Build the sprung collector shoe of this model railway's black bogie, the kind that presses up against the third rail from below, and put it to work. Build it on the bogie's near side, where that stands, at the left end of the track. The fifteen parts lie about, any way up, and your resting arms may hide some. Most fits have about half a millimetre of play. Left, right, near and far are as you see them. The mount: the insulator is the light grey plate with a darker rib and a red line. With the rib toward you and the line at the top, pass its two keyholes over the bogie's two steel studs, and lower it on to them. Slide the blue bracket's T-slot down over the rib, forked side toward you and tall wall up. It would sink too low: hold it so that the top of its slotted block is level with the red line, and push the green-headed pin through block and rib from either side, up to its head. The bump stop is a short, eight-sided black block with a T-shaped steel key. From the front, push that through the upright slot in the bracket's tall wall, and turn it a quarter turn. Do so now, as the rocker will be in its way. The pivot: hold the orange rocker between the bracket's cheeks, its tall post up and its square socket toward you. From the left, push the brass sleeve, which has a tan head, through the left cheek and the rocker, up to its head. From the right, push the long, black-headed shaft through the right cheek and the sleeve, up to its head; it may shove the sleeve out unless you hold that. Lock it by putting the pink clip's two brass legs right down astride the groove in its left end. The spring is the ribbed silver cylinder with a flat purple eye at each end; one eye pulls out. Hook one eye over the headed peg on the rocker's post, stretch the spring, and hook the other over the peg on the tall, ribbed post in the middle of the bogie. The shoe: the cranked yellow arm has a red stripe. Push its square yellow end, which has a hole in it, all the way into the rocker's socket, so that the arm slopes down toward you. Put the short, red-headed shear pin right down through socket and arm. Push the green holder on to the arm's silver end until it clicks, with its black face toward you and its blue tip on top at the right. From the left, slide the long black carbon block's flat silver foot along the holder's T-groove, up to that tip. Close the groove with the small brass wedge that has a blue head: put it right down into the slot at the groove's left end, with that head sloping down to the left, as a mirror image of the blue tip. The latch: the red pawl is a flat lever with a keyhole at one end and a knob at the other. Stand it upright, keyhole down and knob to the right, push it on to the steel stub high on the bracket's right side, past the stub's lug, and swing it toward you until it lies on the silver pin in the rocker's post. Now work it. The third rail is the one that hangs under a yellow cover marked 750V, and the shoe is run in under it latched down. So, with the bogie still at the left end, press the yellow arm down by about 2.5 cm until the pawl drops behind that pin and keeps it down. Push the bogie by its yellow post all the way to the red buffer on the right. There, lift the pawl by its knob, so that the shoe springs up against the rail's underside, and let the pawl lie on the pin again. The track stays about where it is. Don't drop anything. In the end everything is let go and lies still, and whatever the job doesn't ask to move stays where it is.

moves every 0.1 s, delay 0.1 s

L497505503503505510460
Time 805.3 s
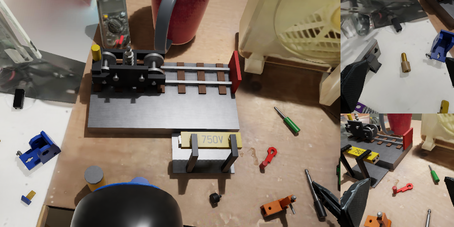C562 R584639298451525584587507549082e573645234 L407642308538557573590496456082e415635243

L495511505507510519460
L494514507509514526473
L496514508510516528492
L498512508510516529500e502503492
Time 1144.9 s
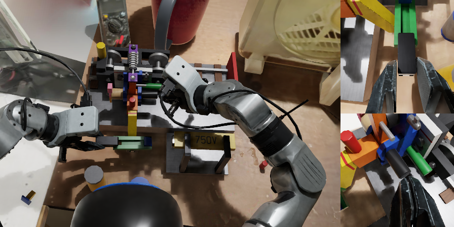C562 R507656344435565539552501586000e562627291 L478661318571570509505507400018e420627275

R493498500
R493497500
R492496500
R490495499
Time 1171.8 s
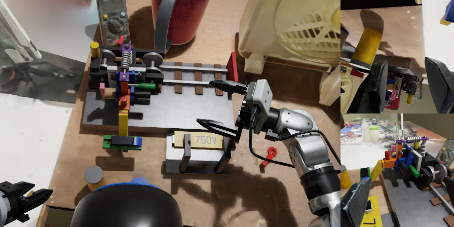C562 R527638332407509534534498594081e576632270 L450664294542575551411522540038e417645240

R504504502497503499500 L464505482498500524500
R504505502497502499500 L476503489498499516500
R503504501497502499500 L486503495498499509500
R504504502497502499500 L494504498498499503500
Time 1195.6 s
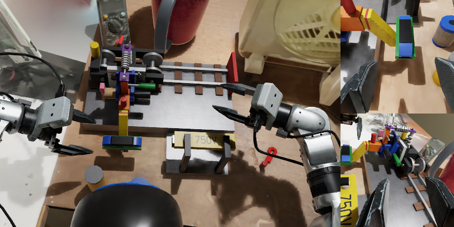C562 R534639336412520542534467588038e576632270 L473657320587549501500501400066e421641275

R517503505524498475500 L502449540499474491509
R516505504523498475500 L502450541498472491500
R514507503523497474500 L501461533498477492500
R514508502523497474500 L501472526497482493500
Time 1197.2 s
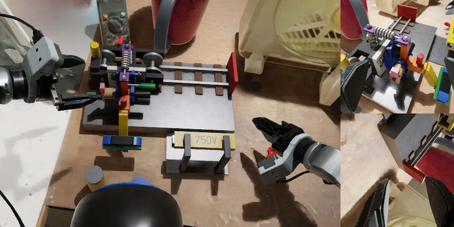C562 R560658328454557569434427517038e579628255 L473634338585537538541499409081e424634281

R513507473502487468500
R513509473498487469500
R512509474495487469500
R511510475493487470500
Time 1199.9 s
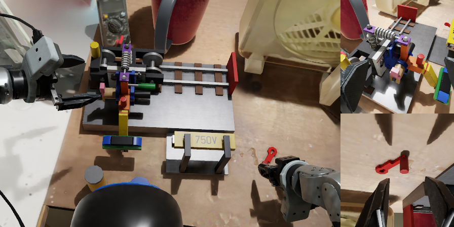C562 R567669311491587548402501481038e579624249 L473634338585537538541500409081e424634281

R501517505
R502514505
R502511503
R503509502
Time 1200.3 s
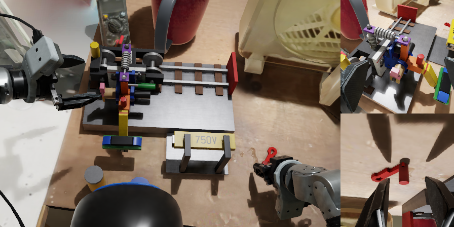C562 R566674313491587548402500480038e579624251 L473634338585537538541500409081e424634281

R503507500
R503505500
R503503500499501499462
R503502500499501499462
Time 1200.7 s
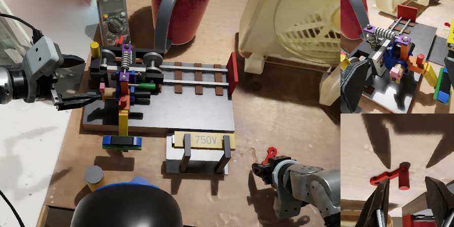C562 R566676313490587548402500480031e579624251 L473634338585537538541500409081e424634281

R503502500499501499477
R503503499500501499489
R503503499500501499489
R502502499500501500489
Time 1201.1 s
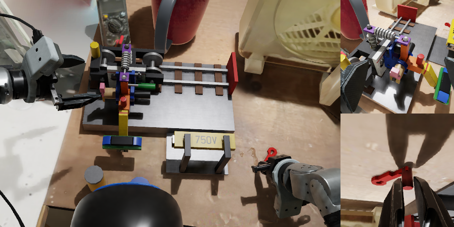C562 R566676313491587548402501480011e579623252 L473634338585537538541500409081e424634281

R502502499
R502502499
R502502499
R502503499
R502502499
R502502499
R502503498
R502502498
R502502498
R502502498
R502502499
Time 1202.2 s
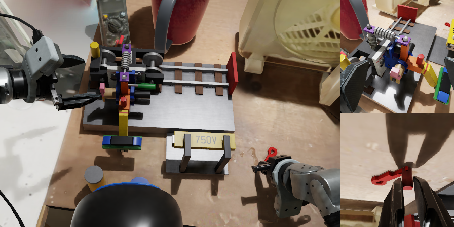C562 R566675313491587548402501480011e579623252 L473634338585537538541500409081e424634281

R502503499
R502503499
R502495499
R502487498
R499483507504505508490
R496483517509510516490
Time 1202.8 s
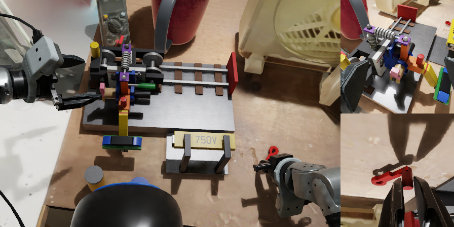C562 R566673314491587549402501481011e579624252 L473634338585537538541500409081e424634281

R496483524513515522490
R497482525514517524490
R498483524512517525490
R498482524511516526490
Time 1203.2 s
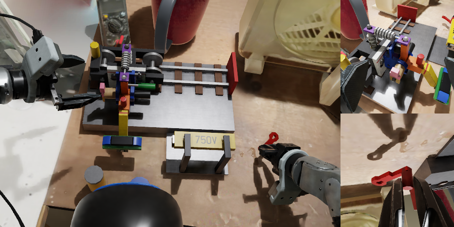C562 R565666321480575563402479495011e579627251 L473634338585537538541500409081e424634281

R497481524509515527490
R497481523507515529490
R492479523504512530490
R488479522502510532490
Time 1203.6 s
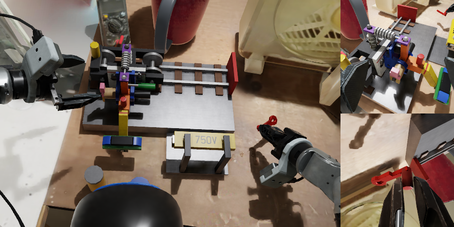C562 R563658330470558576414449506011e579629252 L473634338585537538541500409081e424634281

R480476522498507532490
R475474521496505533490
R466471518492501532490
R460472516489498532490
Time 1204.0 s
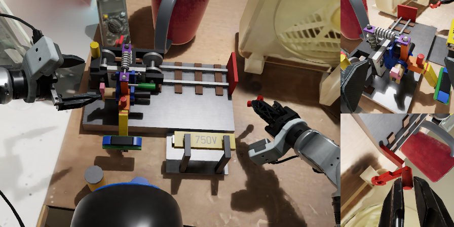C562 R554647339456544578439421510011e579629259 L473634338585537538541500409081e424634281

R453476511483495529490
R450484506478494526490
R450495503474493524490
R451500503473494522490
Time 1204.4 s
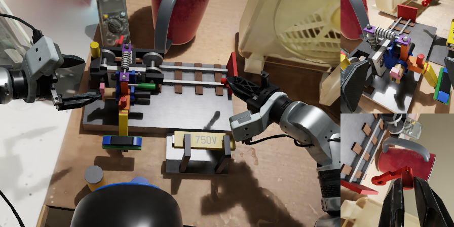C562 R538636343438537569467408520011e576629270 L473634338585537538541500409081e424634281

R451500505473494521490
R452498508473494520490
R450494512474494520490
R450491515475495519490
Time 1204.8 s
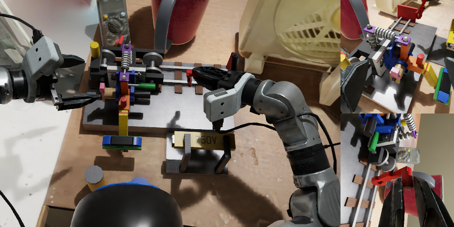C562 R520634346423537552489412546011e570633282 L473634338585537538541500409081e424634281

R456491513479496515490
R463492511483497510490
R479496506490498505490
R490499502495499502490
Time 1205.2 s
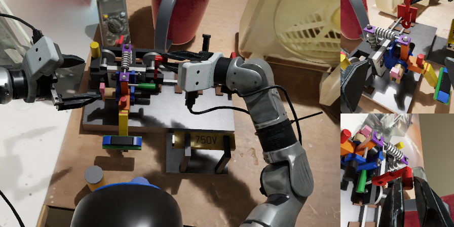C562 R505631351414533540501424565011e561634292 L473634338585537538541500409081e424634281

R497500499
R495499498
R495499498
R495498498
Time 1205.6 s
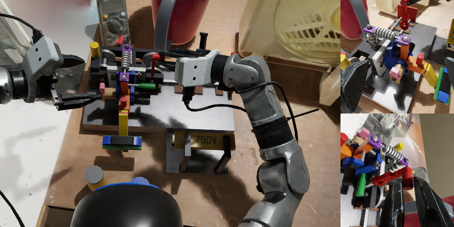C562 R505631352414533540503426567011e560634293 L473634338585537538541500409081e424634281

R495498497
R495498497
R495498497
R495498498
R496498498
R496499498
R496498498
R495501499
R494504499
R493505499
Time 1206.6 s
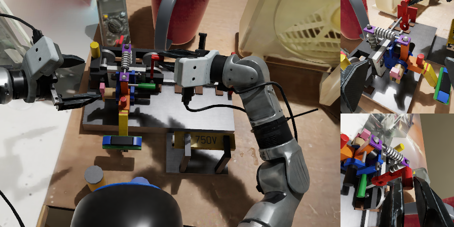C562 R504631351414533539502426567011e560634293 L473634338585537538541499409081e424634281

R493507499501498500490
R492505499
R492503499
R493502500
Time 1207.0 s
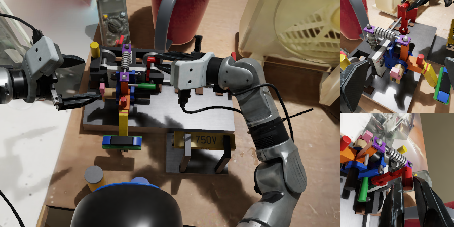C562 R502633351413532538502426567011e559636293 L473634338585537538541499409081e424634281

R492501500
R493500499
R495499499
R496498499
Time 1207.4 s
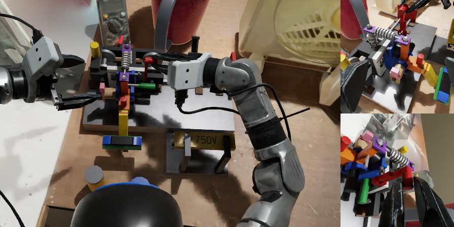C562 R501634351413533538502426567011e558636294 L473634338585537538541499409081e424634281

R496498499
R496498499
R496498499
R497498499
R497498499
R496498499
R496498499
R497498499
R497498499
R497498499
R497498499
R496498499
R497498500
R498499500
R498499500
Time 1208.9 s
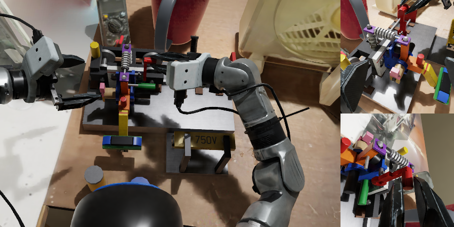C562 R501634351413533538501426567011e558636294 L473634338585537538541499409081e424634281

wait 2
R496499500
R495499500
R494500500
R493500500
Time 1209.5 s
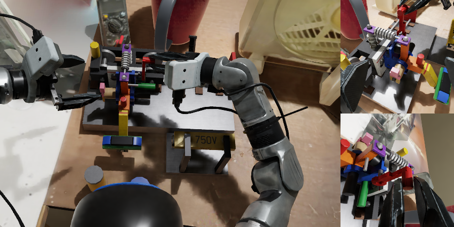C562 R500634351413533538501426567011e558636294 L473634338585537538541499409081e424634281

R493499500
R492499500500501500490
R493499500
R495499499
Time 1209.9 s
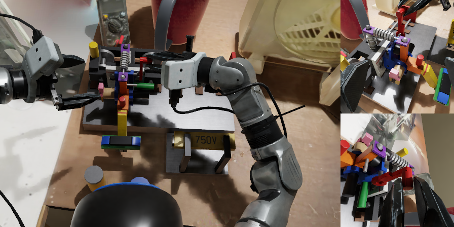C562 R498634351414533538501426567011e557636294 L473634338585537538541499409081e424634281

R496499499
R496499499
R496499499
R496499500
